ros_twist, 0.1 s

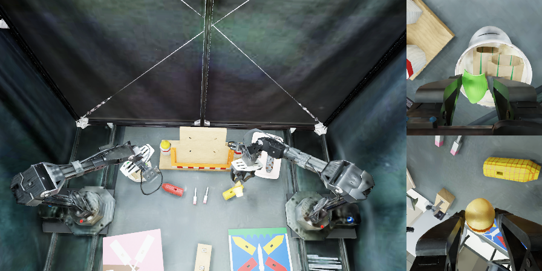R 99 -144 140, -45 36 -81, 29 -80 -52, 36. L 193 258 88, 13 -6 -99, -71 69 -13, 31. Camera -217 18 1244, 43 -2 -90, 2 -100 3

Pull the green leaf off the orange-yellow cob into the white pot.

right_twist: {linear: {x: 0.113, y: -0.037, z: 0.042}, angular: {x: 0.82, y: -0.48, z: 0.74}}
right_gripper: {position: 0.000}
left_twist: {linear: {x: 0.000, y: 0.000, z: 0.000}, angular: {x: 0.00, y: 0.00, z: 0.00}}
left_gripper: {position: 0.029}
